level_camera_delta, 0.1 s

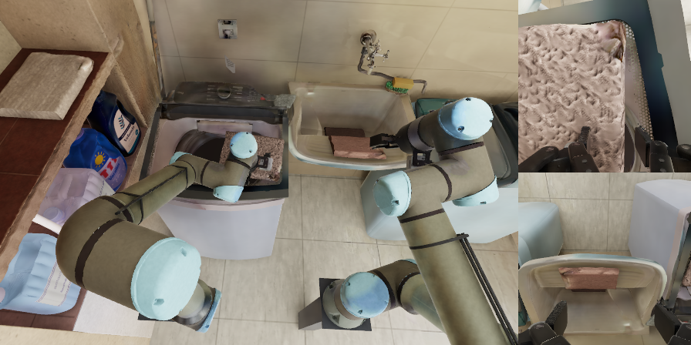R 388 644 490, 1 89 46, -100 -1 5, 88. L -22 921 570, 3 95 30, -14 30 -94, 50. Camera 1059, 2 85 52, 100 -2 0

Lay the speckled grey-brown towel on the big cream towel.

L500505501499500500460
